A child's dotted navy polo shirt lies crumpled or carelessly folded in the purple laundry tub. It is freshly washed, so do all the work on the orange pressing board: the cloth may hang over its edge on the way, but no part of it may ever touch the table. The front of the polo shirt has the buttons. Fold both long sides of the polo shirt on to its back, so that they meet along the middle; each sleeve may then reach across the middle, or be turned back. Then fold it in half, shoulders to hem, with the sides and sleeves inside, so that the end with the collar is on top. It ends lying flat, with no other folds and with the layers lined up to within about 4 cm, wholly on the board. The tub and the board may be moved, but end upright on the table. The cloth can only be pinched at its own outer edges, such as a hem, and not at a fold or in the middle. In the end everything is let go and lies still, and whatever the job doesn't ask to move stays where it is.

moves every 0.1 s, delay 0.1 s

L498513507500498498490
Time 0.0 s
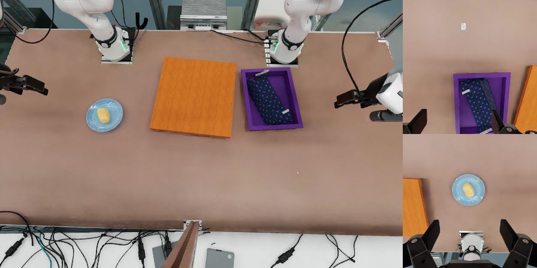C571 R357653339505599513400504506089e363592449 L622656327493599513400493498089e627596436

L495526513499497497490
L493537519499495495490
L491542527499494493490
L492541532499494492490
L493538534498494492490
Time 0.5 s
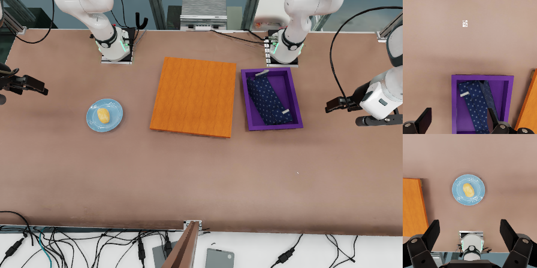C571 R357653339505599513400504506089e363592449 L619670330496599514400497492069e626595439

L495537534497494492490
L496537534497494492490
L497537533497495492490
L496537532497495492490
L496537531497495492490
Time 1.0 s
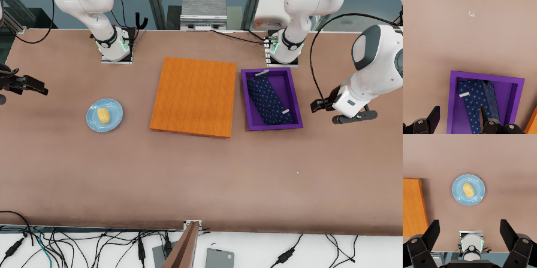C571 R357653339505599513400504506089e363592449 L616686339502599513401504485059e625593446

L496536530497494492490
L496536530497494492490
L496536530497494492490
L496536529497495492490
L496536529497495492490
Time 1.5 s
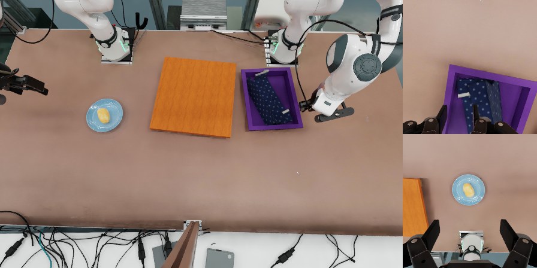C571 R357653339505599513400504506089e363592449 L612703348508599512403511478040e624592449

L496536528497495492490
L496535527497495492490
L496535526497495492494
L496536523497495492494
L497536520497495493494
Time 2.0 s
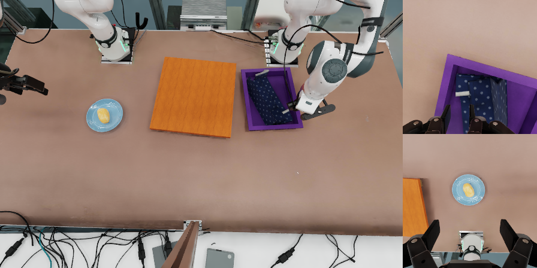C571 R357653339505599513400504506089e363592449 L610718357516598512406518471024e623592449

L498527514498496494500
L498525510498497495500
L499522506498497495500
L499521504498498496500
L498520504499498496500
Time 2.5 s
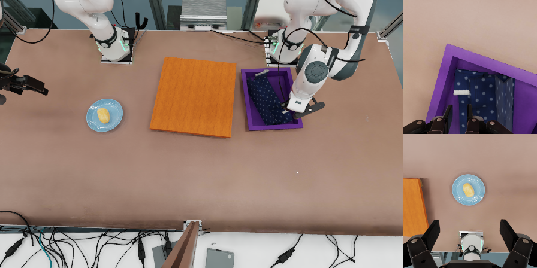C571 R357653339505599513400504506089e363592449 L609728362520597511409523466024e622592447

L499517503499499497500
L499514502499499497500
L499512501498499497500
L499511502498499497500
L499510502498499497500
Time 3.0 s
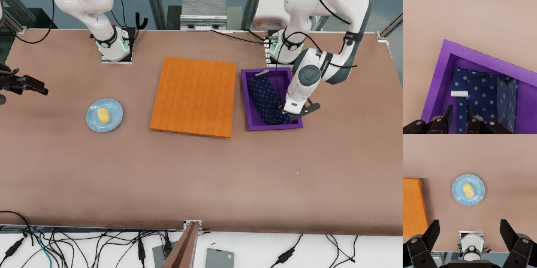C571 R357653339505599513400504506089e363592449 L609733363522597511410524464024e621593444

L499510502
L499507501
L499505500
L500503500
hold
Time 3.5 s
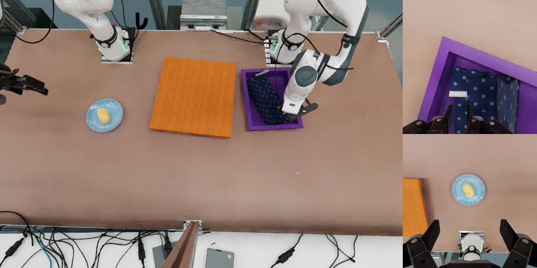C571 R357653339505599513400504506089e363592449 L608735364522597511411525463024e621594443

hold
hold
hold
hold
hold
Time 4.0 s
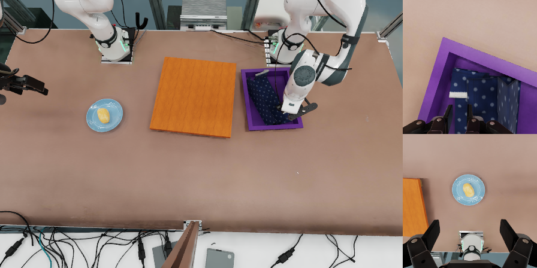C571 R357653339505599513400504506089e363592449 L608735364524597510411526463024e621594443

hold
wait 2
L501514500501500493500
L501526500502500487500
L499530501503500487500
L496532500504499488500
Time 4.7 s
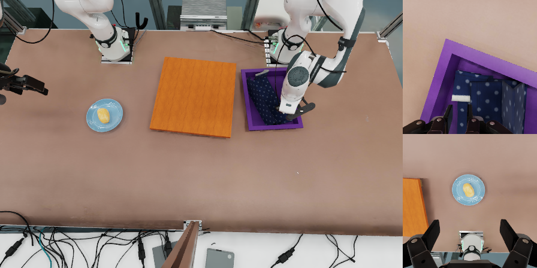C571 R357653339505599513400504506089e363592449 L609740365533594509413533463024e620595439

L498528496504499490500
L501522494504499491500
L502517494503499492500
L503510494502499494500
L504507494502499495500
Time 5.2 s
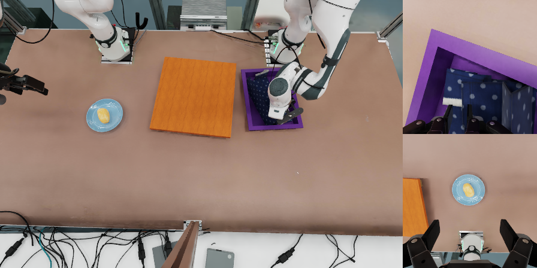C571 R357653339505599513400504506089e363592449 L608750365541590512417543464024e617600428

L505505495501500497500
L506505495
L506506496
L505507495
L503506495
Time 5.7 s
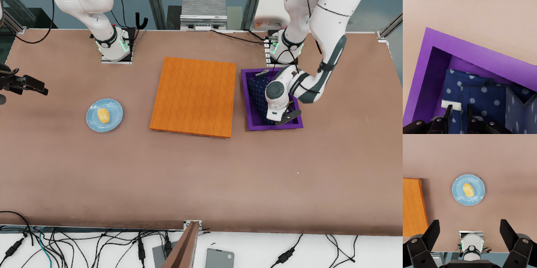C571 R357653339505599513400504506089e363592449 L609753365543589512418545464024e616602425

L502504495
L502502494
L502500494
L502500494
L502500495
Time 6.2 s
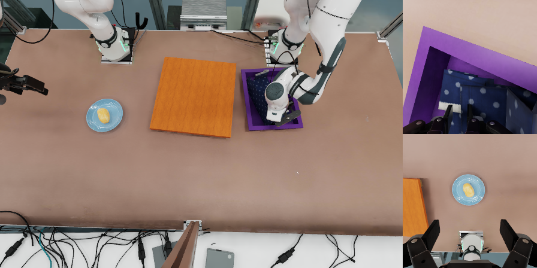C571 R357653339505599513400504506089e363592449 L609754365543589512418545464024e616603424

L501500497
hold
hold
hold
L501499502
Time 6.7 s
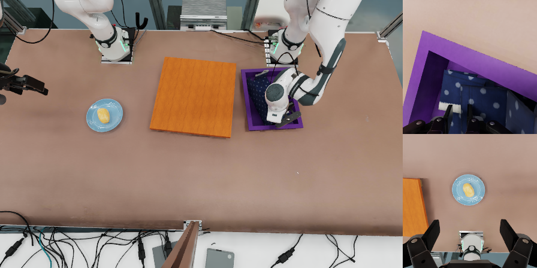C571 R357653339505599513400504506089e363592449 L609754364543589512418545464024e616603424

L501499502
hold
hold
L501501501
L502502501
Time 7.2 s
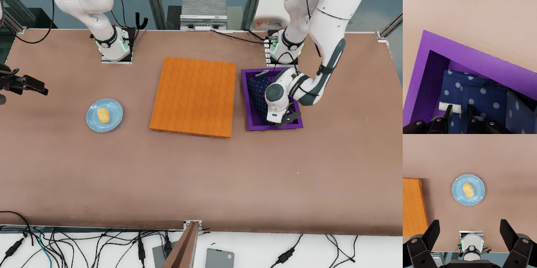C571 R357653339505599513400504506089e363592449 L610754364544589512418545464024e616603424

L502502501501500500476
L501502501501500500476
L501502501500500500477
L500501500500500500489
L500501500500500500489
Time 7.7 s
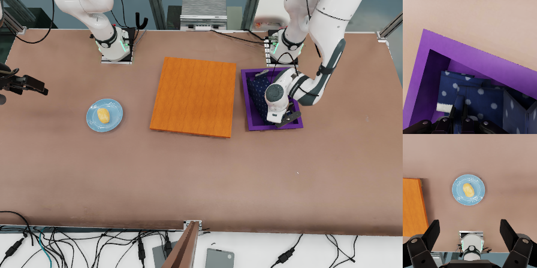C571 R357653339505599513400504506089e363592449 L610754364544589513419546464012e616603423

L500501500500500500489
L500501499
L500500499
hold
hold
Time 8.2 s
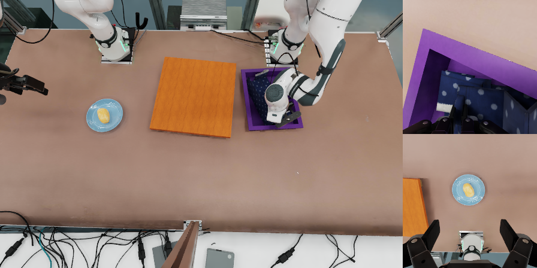C571 R357653339505599513400504506089e363592449 L610754364544589513419546464012e616603423

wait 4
L500497500499500502490
L500494500499500504490
L500487500498501508490
L499480501497501512490
L499469503496501517490
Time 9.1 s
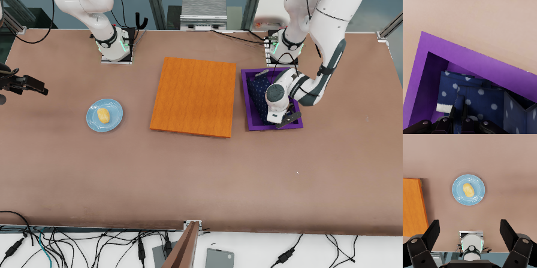C571 R357653339505599513400504506089e363592449 L609754362541590512417543465012e617602426

L500460508495501520490
L500448513493503522490
L500440516491505523490
L499433520489507521490
L498430523488509518490
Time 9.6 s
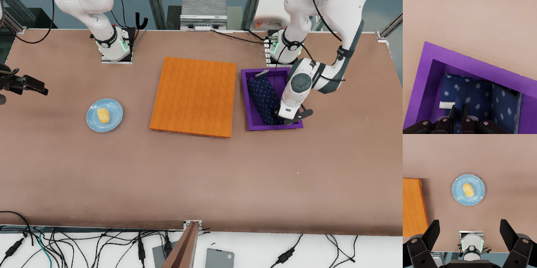C571 R357653339505599513400504506089e363592449 L608741361516599506407517467012e621595441

L497427526487511514490
L495426527485512511490
L495423529484514507490
L493422532484516504490
L491419534484517502490
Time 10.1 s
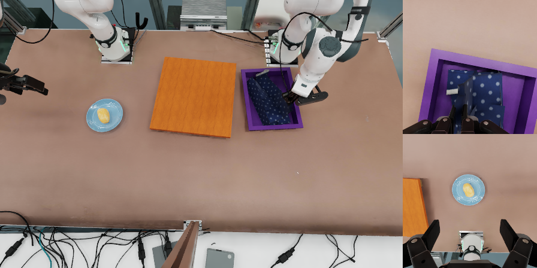C571 R357653339505599513400504506089e363592449 L605715364503599489402501482012e624591472

L490418535484517502490
L491418534484517502490
L492419533484516502490
L493420530485515503490
L493421528487515504490
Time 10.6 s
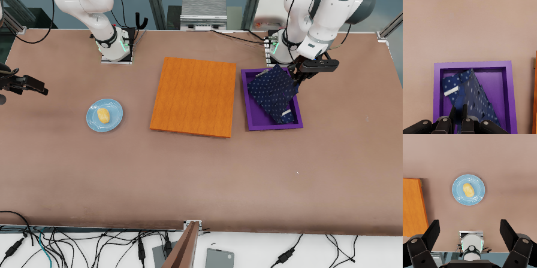C571 R357653339505599513400504506089e363592449 L601685372500596471400502504012e630598503

L493421525488514504490
L492419522489514505490
L492417519490513505490
L491417517491513505490
L491417516492513505490
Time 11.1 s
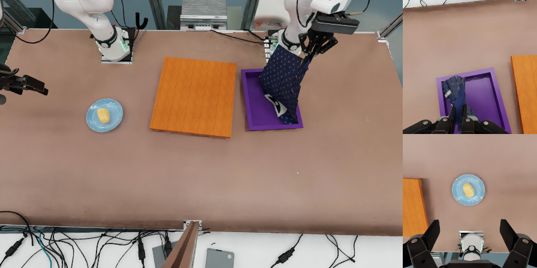C571 R357653339505599513400504506089e363592449 L599655377493591459402501519012e638608518

L490418516492513505490
L487420516492513505490
L484422517492513505490
L479427519492513505490
L476432520493513505490
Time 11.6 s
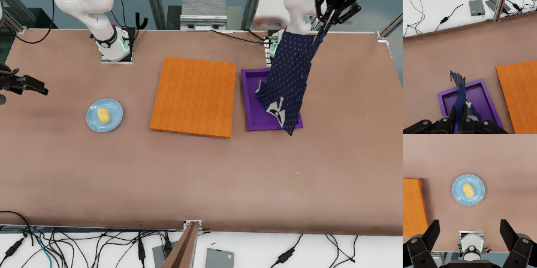C571 R357653339505599513400504506089e363592449 L596626381484586452405501533012e642610519

L469440522494512504490
L463447523494512504490
L456459523496511503490
L451469522497509503490
L455478518498507502490
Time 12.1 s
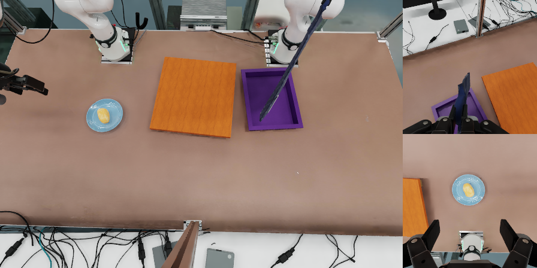C571 R357653339505599513400504506089e363592449 L586607388475581447410501544012e645610518

L454485517499506502490
L451488517500504502490
L449490518500504503490
L446492519500503503490
L445494519500503503490
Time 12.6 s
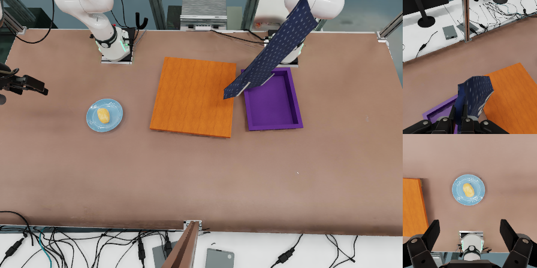C571 R357653339505599513400504506089e363592449 L571603393473580447413503549012e643609517

L444495519500503504490
L456495514500503504490
L456496514500503504490
L454496514500503504490
L448497517500503504490
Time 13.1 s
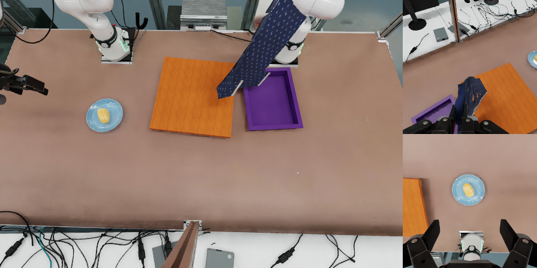C571 R357653339505599513400504506089e363592449 L556603399471580447415503552012e641607516

L454497514500502504490
L452498515500502503490
L451498515500502504490
L447498517500503504490
L455498514501502504490
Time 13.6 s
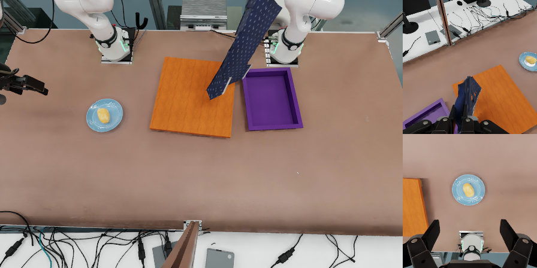C571 R357653339505599513400504506089e363592449 L541603404469579447416503554012e638605514

L454498514501502503490
L452497514501502504490
L447497516500503504490
L455498513501502504490
L455498513501502503490
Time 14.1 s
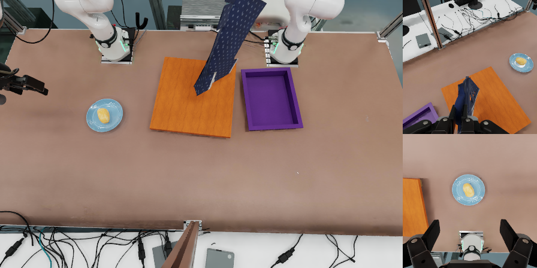C571 R357653339505599513400504506089e363592449 L526603410466578448418502557012e634603511

L454498513501502503490
L449497514500502503490
L456498511500501503490
L455498511500501503490
L454498511500501503490
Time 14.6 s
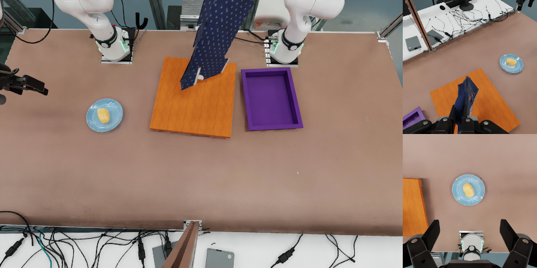C571 R357653339505599513400504506089e363592449 L512604415464578449420502560012e629600507

L450497513500501503490
L458498510
L457498510500501502490
L456497509499501502490
L451497511499502502490
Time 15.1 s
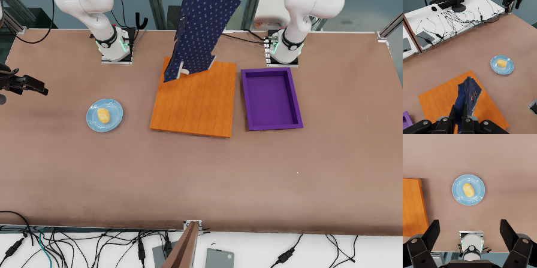C571 R357653339505599513400504506089e363592449 L498604421461577450421500562012e623598503

L458497509
L457498509
L455498509499501502490
L450498512
L457498510499502502490
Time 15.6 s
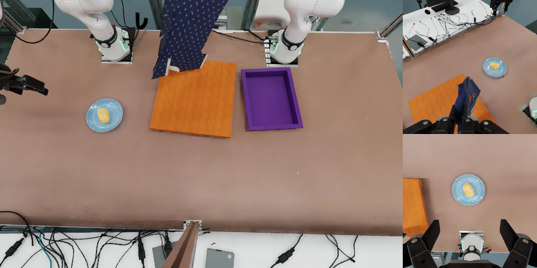C571 R357653339505599513400504506089e363592449 L483604426460576450423501563012e615596497

L456498511
L455497511500502502490
L451498514500502502490
L459499512
L460499513501502501490
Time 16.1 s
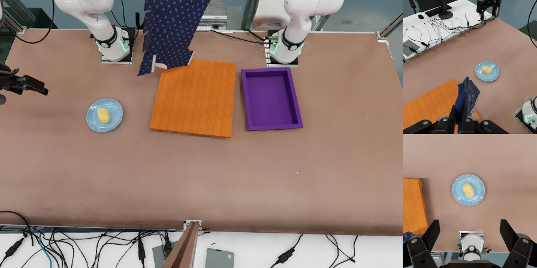C571 R357653339505599513400504506089e363592449 L467604431457575449424501566012e606596490

L463499512501502501490
L465500512
L475502509
L478505509500500499490
L479508510
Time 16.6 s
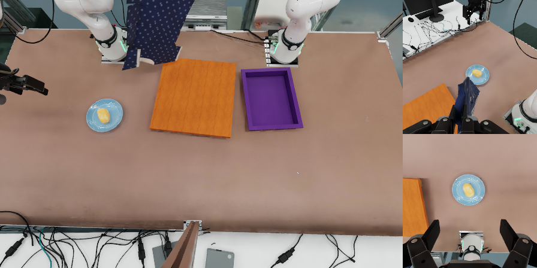C571 R357653339505599513400504506089e363592449 L457601434454574452427499568012e597598485

L478510509
L478512507498499498490
L479514504496499498490
L480515503496499497490
L481515503496500497490
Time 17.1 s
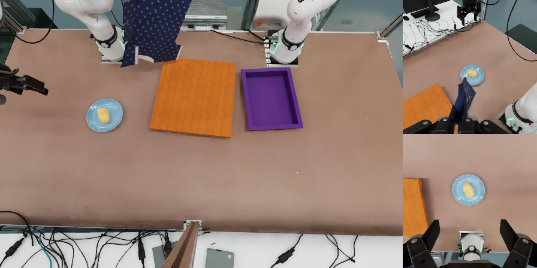C571 R357653339505599513400504506089e363592449 L452600437453574453427497568012e592600485

L481514503497500497490
L481514502497500497490
L484515501498500497490
L486515499498500497490
L488516499498500497490
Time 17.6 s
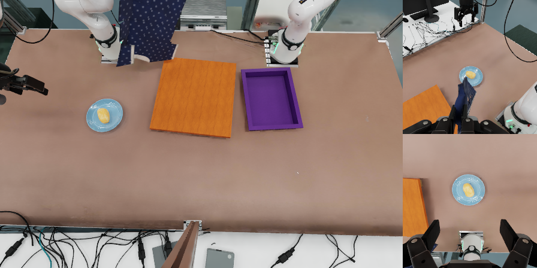C571 R357653339505599513400504506089e363592449 L450600438452574453427497569012e589601486

L489516499498500497490
L490516499498500497490
L490516499498500497490
L491514498498499497490
L492510499498499498490
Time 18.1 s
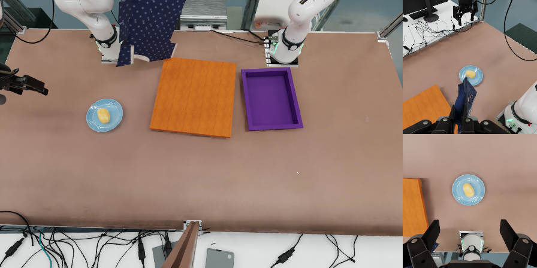C571 R357653339505599513400504506089e363592449 L448603438453575453427499569012e587603487

L495505500
hold
L502497501
L503496501
L504497500
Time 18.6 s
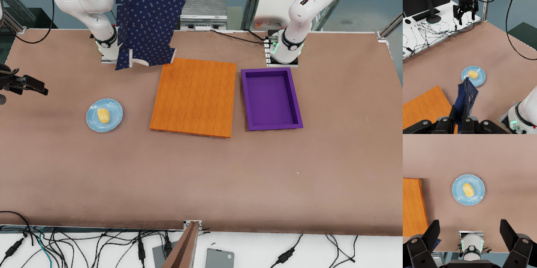C571 R357653339505599513400504506089e363592449 L446605438455574450427501568012e584605488

L504498499
L503500499
L503500501
L502501502
L502502502
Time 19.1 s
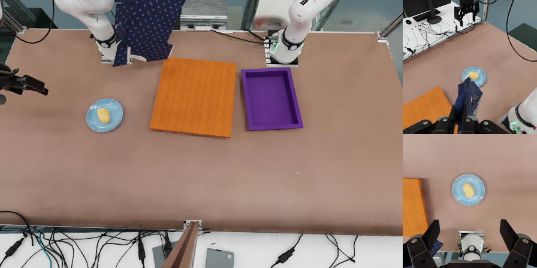C571 R357653339505599513400504506089e363592449 L447603437455574450427501568012e584605488

L501502503
L501503503
L500503503
L500503501
L500503500
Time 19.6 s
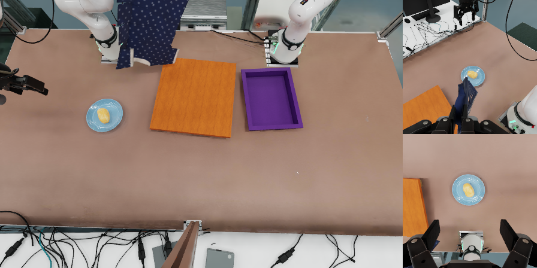C571 R357653339505599513400504506089e363592449 L447604438455574451427500568012e585604488

hold
hold
hold
L499498499
L499498499
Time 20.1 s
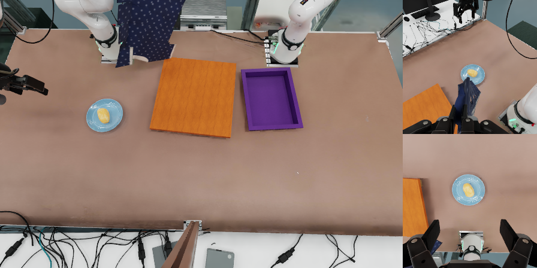C571 R357653339505599513400504506089e363592449 L447605438455575452427500568012e585604488

L499498499
hold
hold
hold
hold
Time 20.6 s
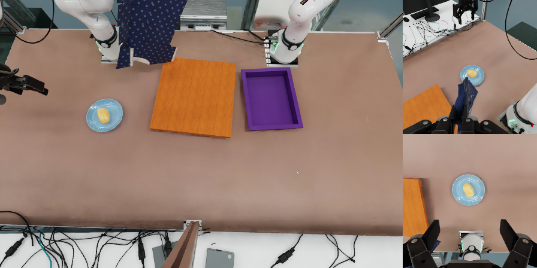C571 R357653339505599513400504506089e363592449 L447604438454575452427500568012e585604488

hold
hold
hold
hold
hold
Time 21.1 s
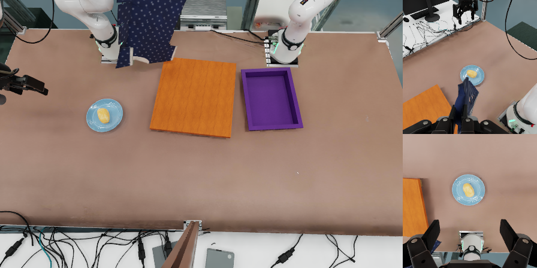C571 R357653339505599513400504506089e363592449 L447604438454575452427500569012e585604488

hold
hold
hold
hold
hold
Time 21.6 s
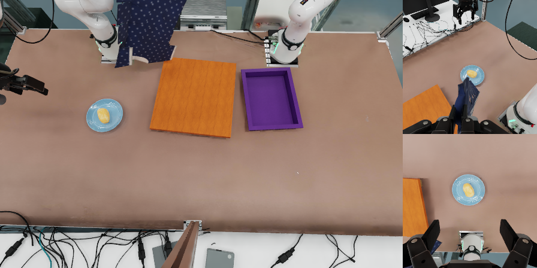C571 R357653339505599513400504506089e363592449 L447604438454575452427500568012e585604488

hold
hold
hold
hold
hold
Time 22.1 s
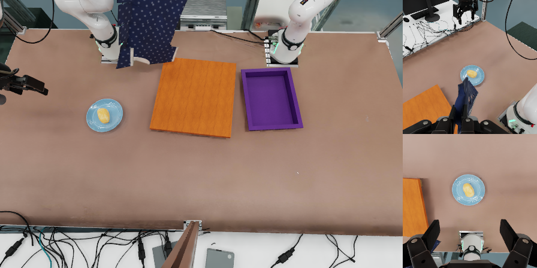C571 R357653339505599513400504506089e363592449 L447604438454575452427500568012e585604488

hold
hold
hold
hold
hold
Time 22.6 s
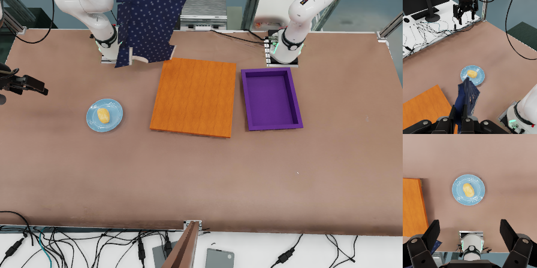C571 R357653339505599513400504506089e363592449 L447604438454575451427500568012e585604488

hold
hold
hold
hold
hold
